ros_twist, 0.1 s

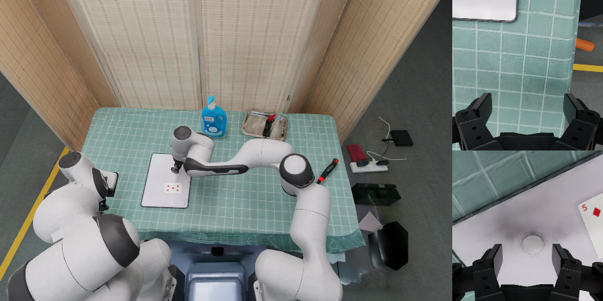R 516 203 52, 7 16 -98, -91 42 1, 51. L 293 463 160, -1 0 -100, -100 -4 1, 72. Camera -86 -21 1189, 53 0 -85, 3 -100 2

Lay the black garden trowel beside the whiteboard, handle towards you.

right_twist: {linear: {x: 0.008, y: -0.150, z: 0.048}, angular: {x: -0.02, y: 0.06, z: -0.28}}
right_gripper: {position: 0.051}
left_twist: {linear: {x: 0.000, y: 0.000, z: 0.000}, angular: {x: 0.00, y: 0.00, z: 0.00}}
left_gripper: {position: 0.072}
